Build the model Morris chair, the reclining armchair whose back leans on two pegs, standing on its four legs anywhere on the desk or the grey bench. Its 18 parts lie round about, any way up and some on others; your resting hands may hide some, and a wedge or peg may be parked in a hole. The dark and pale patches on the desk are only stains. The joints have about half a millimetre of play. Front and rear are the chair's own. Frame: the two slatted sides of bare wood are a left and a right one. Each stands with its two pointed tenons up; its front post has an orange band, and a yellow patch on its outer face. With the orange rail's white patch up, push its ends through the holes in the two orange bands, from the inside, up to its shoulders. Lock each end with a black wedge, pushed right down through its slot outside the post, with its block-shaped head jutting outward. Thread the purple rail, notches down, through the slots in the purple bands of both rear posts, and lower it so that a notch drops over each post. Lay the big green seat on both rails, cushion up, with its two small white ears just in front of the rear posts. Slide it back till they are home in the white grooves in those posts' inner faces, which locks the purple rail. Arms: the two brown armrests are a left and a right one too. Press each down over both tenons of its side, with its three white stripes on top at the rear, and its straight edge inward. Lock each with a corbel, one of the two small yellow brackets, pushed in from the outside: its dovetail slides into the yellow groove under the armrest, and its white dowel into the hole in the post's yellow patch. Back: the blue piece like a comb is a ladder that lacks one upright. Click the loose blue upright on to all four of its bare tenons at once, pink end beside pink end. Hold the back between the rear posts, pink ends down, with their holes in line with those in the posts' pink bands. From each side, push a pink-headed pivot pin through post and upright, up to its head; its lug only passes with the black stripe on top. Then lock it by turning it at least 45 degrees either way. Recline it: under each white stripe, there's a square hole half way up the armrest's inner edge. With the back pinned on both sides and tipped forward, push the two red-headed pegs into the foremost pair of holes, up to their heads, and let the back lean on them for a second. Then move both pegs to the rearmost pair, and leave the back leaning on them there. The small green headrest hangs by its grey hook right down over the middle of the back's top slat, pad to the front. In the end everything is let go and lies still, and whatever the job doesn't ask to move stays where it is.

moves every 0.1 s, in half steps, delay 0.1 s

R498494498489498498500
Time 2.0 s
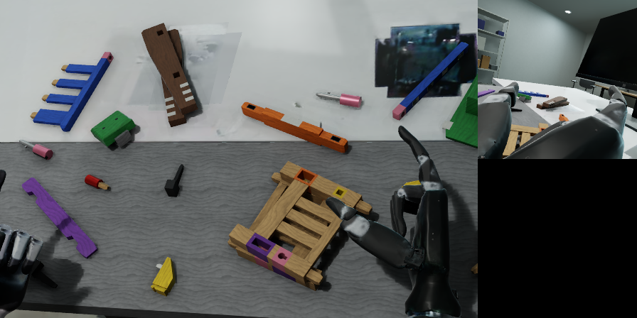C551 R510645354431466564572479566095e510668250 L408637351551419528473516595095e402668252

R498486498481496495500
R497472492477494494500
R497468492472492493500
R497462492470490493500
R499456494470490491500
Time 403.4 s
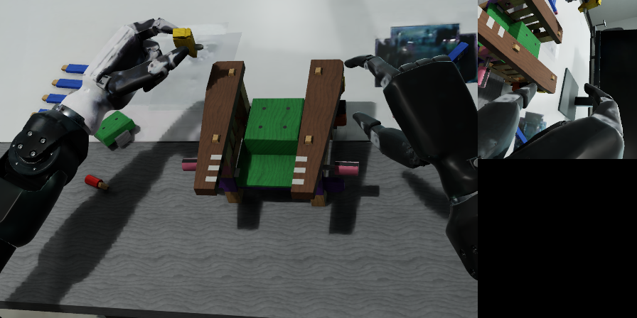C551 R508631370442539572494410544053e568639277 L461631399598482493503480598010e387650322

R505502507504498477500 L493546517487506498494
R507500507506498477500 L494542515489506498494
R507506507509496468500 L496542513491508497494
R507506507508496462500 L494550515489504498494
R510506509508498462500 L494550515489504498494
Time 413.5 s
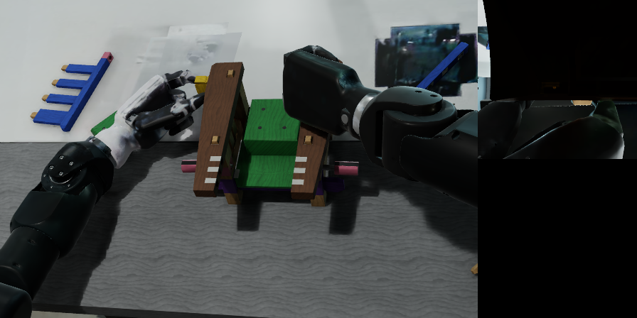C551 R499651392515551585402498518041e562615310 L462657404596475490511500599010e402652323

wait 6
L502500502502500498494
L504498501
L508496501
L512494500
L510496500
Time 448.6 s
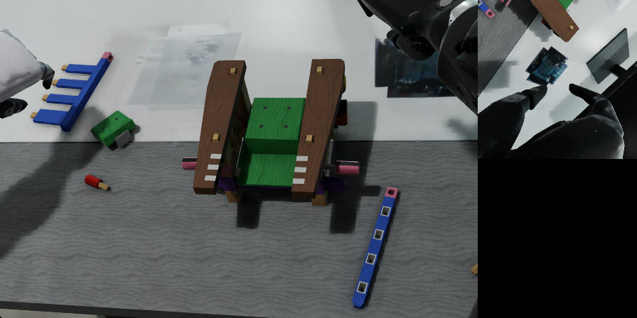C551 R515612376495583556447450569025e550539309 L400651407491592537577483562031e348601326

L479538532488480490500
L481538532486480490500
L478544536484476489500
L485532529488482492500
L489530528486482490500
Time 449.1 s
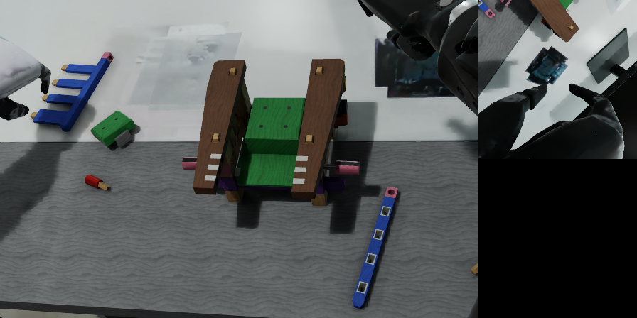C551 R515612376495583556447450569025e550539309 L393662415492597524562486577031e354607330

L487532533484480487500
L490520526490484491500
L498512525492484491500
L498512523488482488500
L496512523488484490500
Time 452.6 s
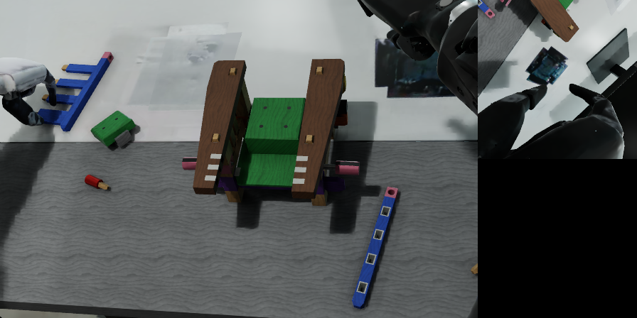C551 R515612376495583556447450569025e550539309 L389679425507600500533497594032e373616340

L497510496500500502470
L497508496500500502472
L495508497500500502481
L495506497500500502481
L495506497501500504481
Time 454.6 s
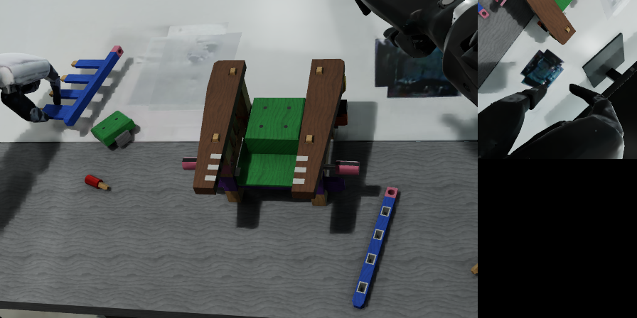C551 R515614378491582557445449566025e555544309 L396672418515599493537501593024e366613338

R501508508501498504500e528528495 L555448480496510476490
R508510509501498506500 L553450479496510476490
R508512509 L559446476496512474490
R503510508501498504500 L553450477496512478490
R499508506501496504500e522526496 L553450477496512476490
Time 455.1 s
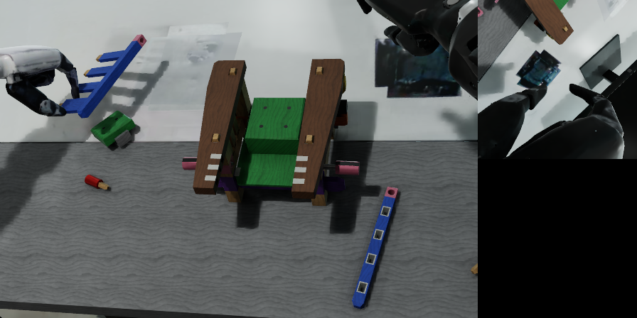C551 R515615380489581557445447564025e558548309 L409663411532594484545500589024e363611337

R499510508501494504500e524528496 L556448472494512475490
R505510507 L551452477496512478490
R507512507498500502500 L553452477496514476490
R503508506501496504500 L558450474496514474490
R501506506e516520497 L553454477496512478490
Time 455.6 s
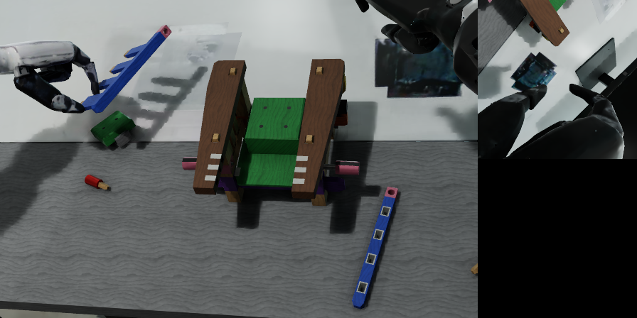C551 R514616382484580558444445561025e561552309 L420655404546585474553497585024e362611336

R501508506e516522497 L554452474496514476490
R505510505499498504500 L562450469495516472490
R505508505 L551456477498514476490
R505508505 L551456475496514476490
R501506506500498502500 L556450472493516473490
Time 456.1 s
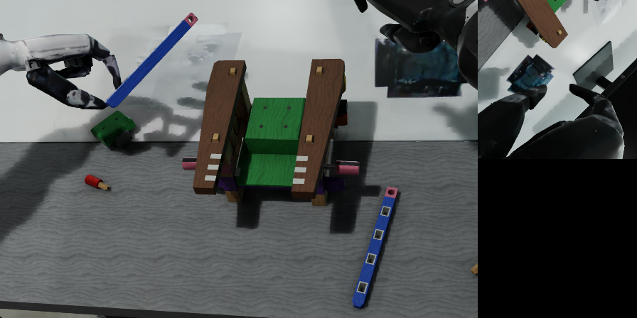C551 R514618384482579558444443560025e563556309 L432647397556574464561492579024e363612336

R501506504 L545458480496512478490
R500504502 L549458479498512476490
L556452472495516470490
Re510512496 L541460481496512478490
Re510512496 L547468480497510484490
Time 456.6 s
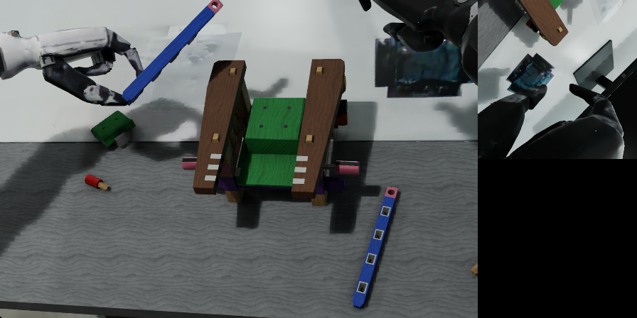C551 R515618385481579558443443559025e563557309 L443640390564560453568484572024e366615337

L561466475497510482490
R506504499 L561464475499510482490
L567476474500508488490
L565484479501502494490e529522505
L561488479e529522505
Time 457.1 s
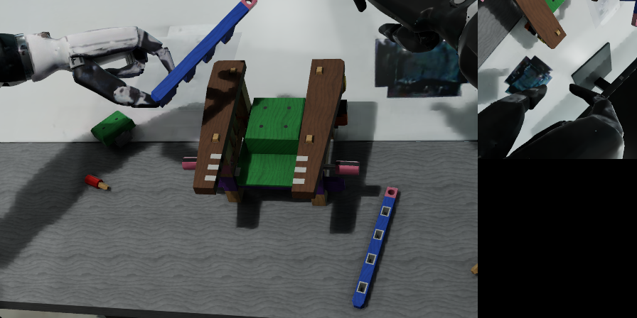C551 R514618385480579558444443559025e564558309 L455638384566554447570481568024e371618339

L554484481503502493490
L542484487503502493490
L535482490
L529484493
L520484497
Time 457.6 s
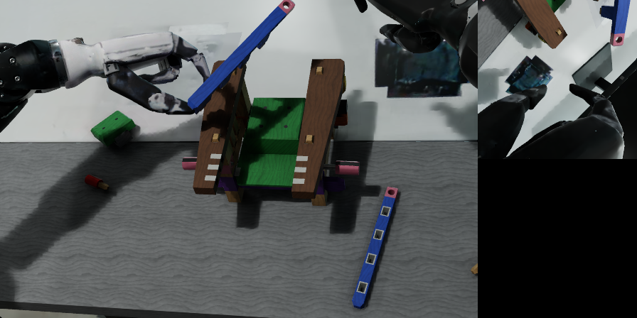C551 R514618385480579558443443559025e564558309 L465638381566553447571480568024e376622339

L516484499
L518482499
L520482497
L522482496
L520484497
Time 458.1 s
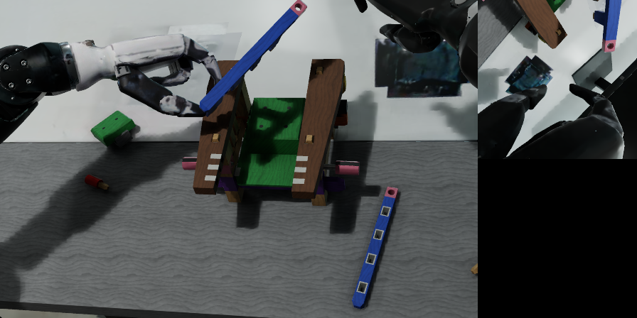C551 R514618385480579558443443559025e564558309 L468639380566553447570480568024e378623340

L516482497
L510482500
L507482503
L505482503
L505482503
L505482503
L502484502
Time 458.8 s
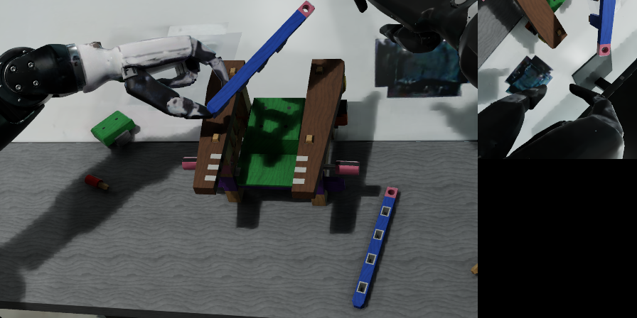C551 R514618385480579558443443559025e564558309 L470639379566552447571480568024e379623340

L502488502
L500494502
L500496502
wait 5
Re521522490
Re539544479
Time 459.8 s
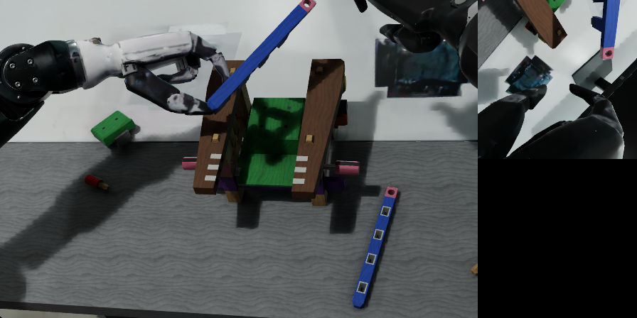C551 R514618385480579558443443559025e565559309 L471637379566553447571479567024e379623340

R506502499e546558474
R510506498e544566474
R508506499e542572473
R512506498e542580471
R514504500e539586469
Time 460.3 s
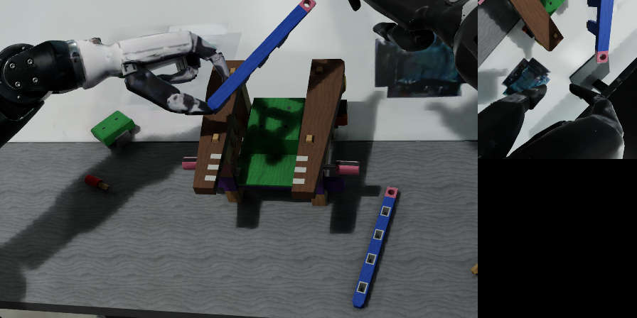C551 R513618385479579557443442559025e572570305 L471637379566553447571479567024e379623340

R513498502e535594470
R511494502e531606468
R511496502e527618467
R514498502e523628468
R519500503e515636469
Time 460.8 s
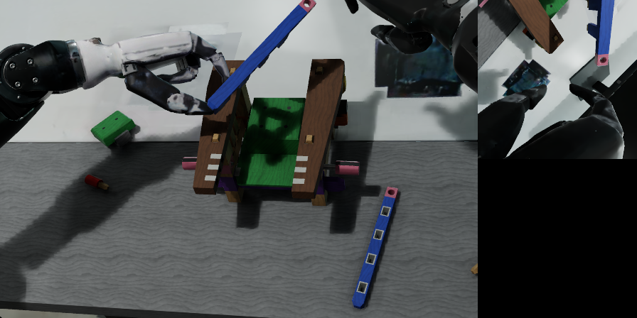C551 R512618384478579557443442558025e576582302 L471637379566553447571479567024e379623340

R523500502e507644468
R525500504502506498500e499650470
R531500505502508498500e489656471
R538500506502510498500e479658473
R544502507502514498500e469662475
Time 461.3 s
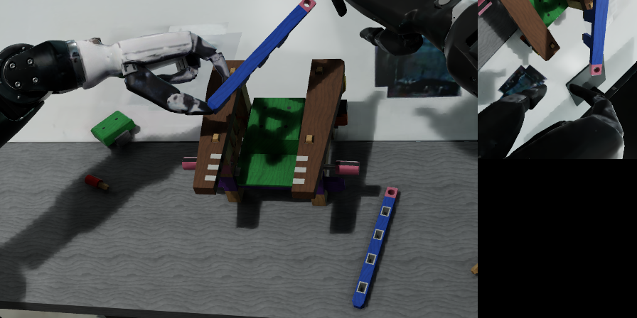C551 R509618383475579556441442556025e577597300 L471637379566553447571479567024e379623340

R550502508502516498500e465650475
R554504509502516498500
R559506510502518498500
R554504509501516494500e479584481
R546494508503514493500e477578486
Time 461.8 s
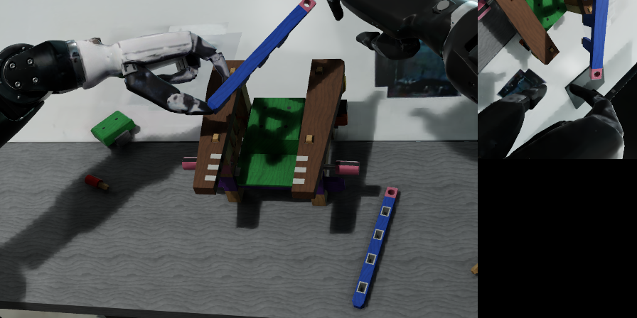C551 R509619383474579556441441556025e575609299 L471637379566553447571479567024e379623340

R542498507502514498500
R544506507500516498500
R550504508499516494500
R540496507501512496500
R538494508501512496500
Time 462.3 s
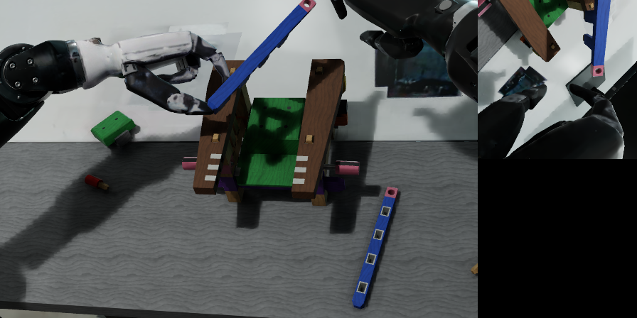C551 R509619383474579556442441556025e572616298 L471637379566553447571479567024e379623340

R538494508501512496500
R525492506502508498500
R515494504
R508496501
R504498501
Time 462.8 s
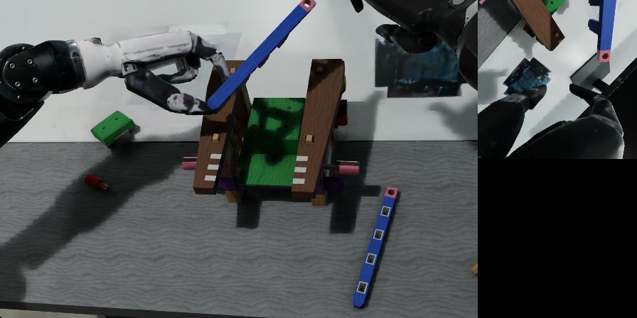C551 R514618384479579558444442559025e572617297 L471637379566553447571479567024e379623340

hold
hold
hold
R476498490505504493500
R448498482510506488500
R418494473514504487500
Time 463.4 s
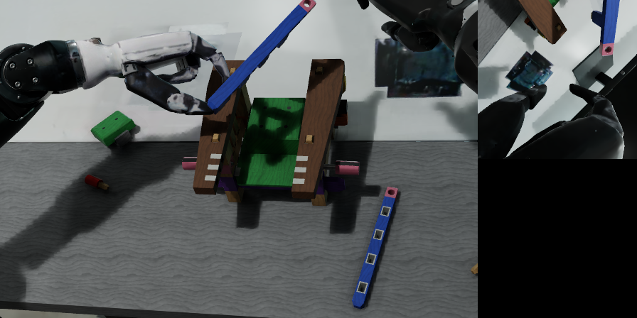C551 R513618384485578561444443560026e571618298 L471637379566553447571479567024e379623340

R412496470514504485500
R414492472512502488500
R414488472514502489500e429550538
R412488472514504487500e413560539
R406494470511502492500
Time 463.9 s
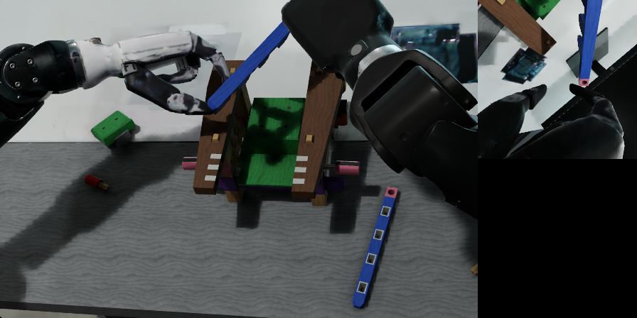C551 R498617379504571571440445558026e561625305 L471637379566553447571479567024e379623340

R432498479506498497500
R443502487506498497500
R455500496509502492500e432546508
R450504494507500493500e426552505
R454510492502500500500
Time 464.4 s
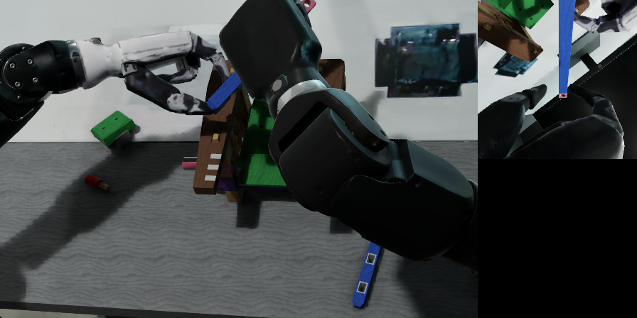C551 R485616376512563576436446555026e546633310 L471637379566553447571479567024e379623340

R471514499
R487514508
R496514511e484520489
R498514511e482522489
R495514509
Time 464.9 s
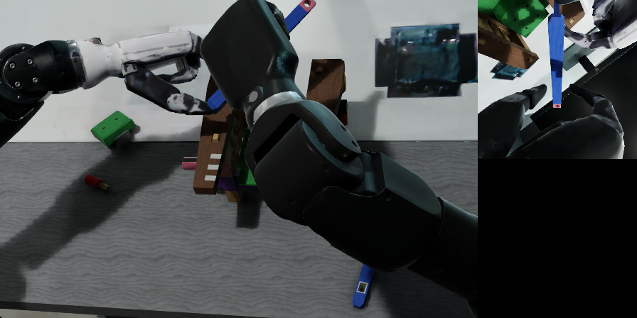C551 R481619377513563577436446555026e539638310 L471637379566553447571479567024e379623340

R495514509
R497508507
R496504503
hold
hold
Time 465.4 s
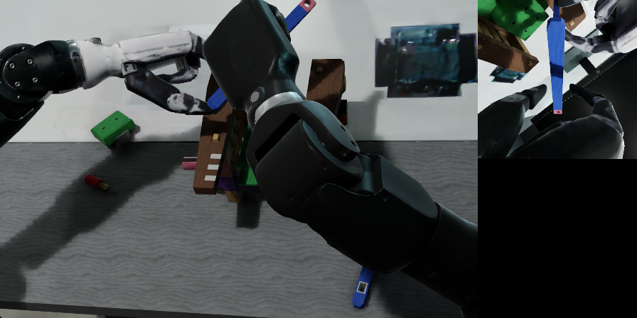C551 R481621379513563576436446555026e538640308 L471637379566553447571479567024e379623340

hold
R499506506
R500510512
R502512512
R502510510500502500500
R502508510
R499508508
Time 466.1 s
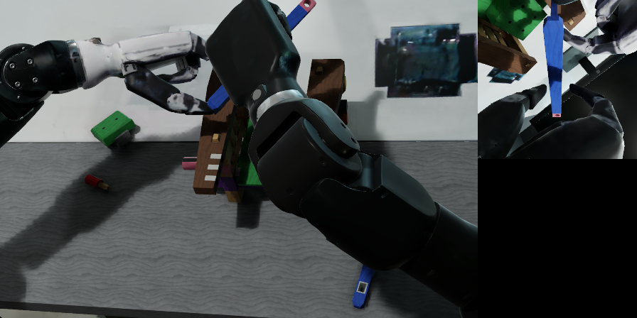C551 R481623381513563577437446555026e538641308 L471637379566553447571479567024e379623340

R501508508
R501508508
R501506506500500500472
R500504502500500500472
R498500500500500500491e493506497
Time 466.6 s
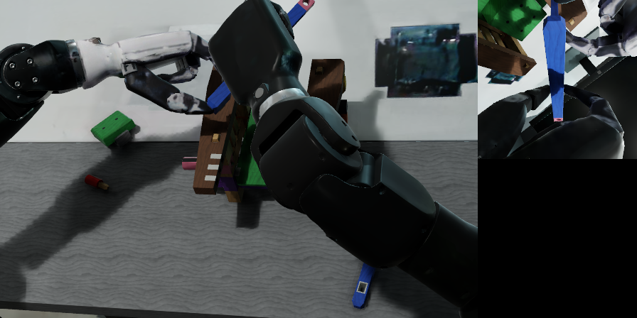C551 R482624383513563577437446555013e538641308 L471637379567553447571479568024e379623340

R498500500500500500491
R498502498500498500491
hold
hold
hold
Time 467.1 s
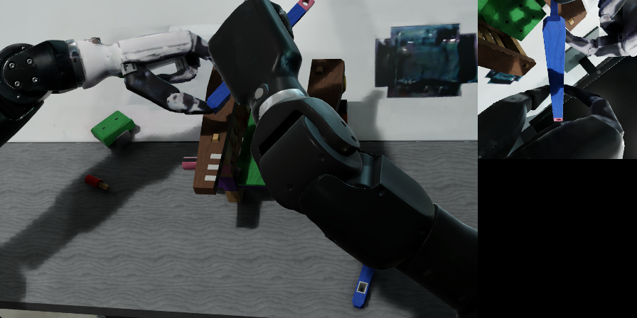C551 R482624383513562577437446555013e537642307 L470637379567553447571479568024e379623340

hold
L500500500500500500518
L500500500500500500518
L500500500500500500513
hold
hold
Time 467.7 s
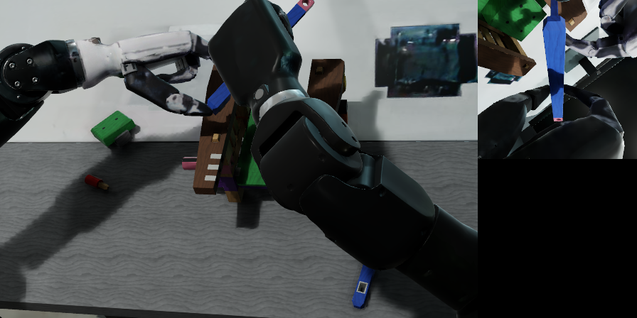C551 R482624383513562577436446555013e537642307 L470637379567553447571479568031e378622340

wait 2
L484490511
L469478522
L447474521498498500500
L430476518496496501500
L439500510487488504500
L454520506475480506500
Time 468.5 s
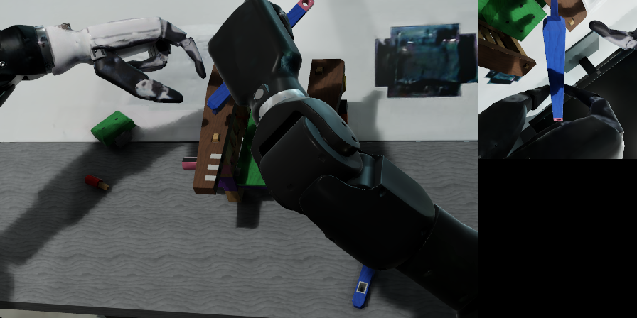C551 R482624383513562577436446555013e537641308 L461632382567551447570481569031e374619340

R507474493498498498491 L469534495469480507500
R512450486495496495491 L474542492469480507500
R523428478494494491491 L479538494471482507473
R528420473494490491491 L479534494472484505473
R527428479496492490491 L485528494478486504492
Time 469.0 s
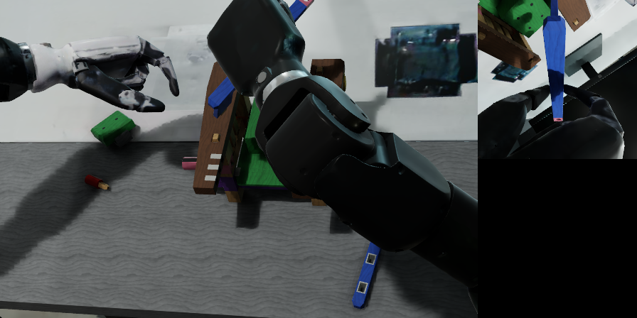C551 R483618378511568572432452556013e541636311 L455638382574541447557503582011e368619336

R540460471494492487491 L483530497479484506505
R545490456485486482491 L479530495473482507500e481484495
R541498469489492486491e567448489 L483524497480488503500e482476499
R544508472492494487491e570452480 L482526499485490507500
R544524460487488484491 L484520501481486507500
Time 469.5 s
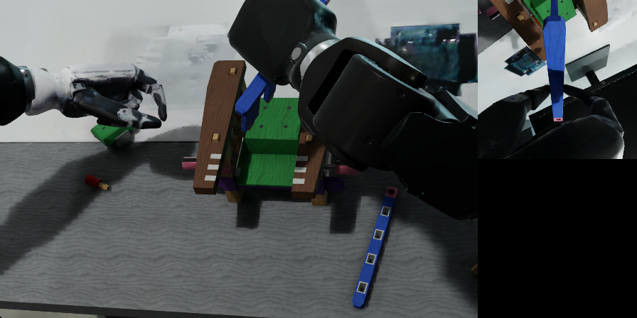C551 R490614370510575566423465552013e553624312 L451645381579533449547522586004e365618335

R545526464487492486491 L486520500481488505500
R545528464487492486491 L485522496481488505500e488476502
R545538456483488485491e568452458 L483528497477484506500e485456507
R542534462485490486491e564446461 L478526502481486509500
R546542472487496484491 L480520503483488509500
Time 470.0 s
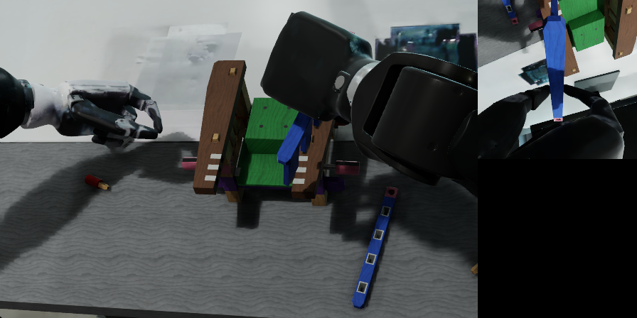C551 R498622359511582557413480546013e566617304 L448650380584527453535539585004e363614335

R538550473488494488491 L484520501481486505500
R531558470488492490491 L482522501483488507500
R530570473488496490491e528498461 L480522501481488507500
R525576478488496492491e524500463 L480522501479486508500
R525570481490498491491 L482522503483486507500
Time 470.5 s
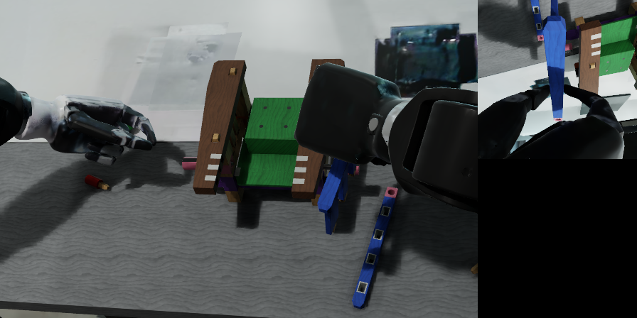C551 R503634353514585551409491540013e574614296 L445655380588522458524556579004e362607337

R522566484493498493491 L484518503485488507500
R513562484493498495491 L486516500485490507500e506474509
R512556486493498497491e509502482 L488514502489492506500
R508546488494498499491e508494488 L490510504492494503500
R511534496 L494508501492494503500
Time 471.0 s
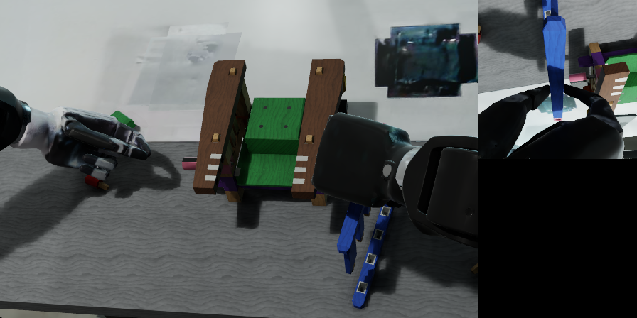C551 R506648349515587547407496537013e577616291 L442659380591520463515566573004e363602339

R510526500 L494510499492496503500e510476510
R506522499500502498491 L496508501494498503500e510474510
R503516495e503490504 L496502503
R502514498e505486503
R504510501
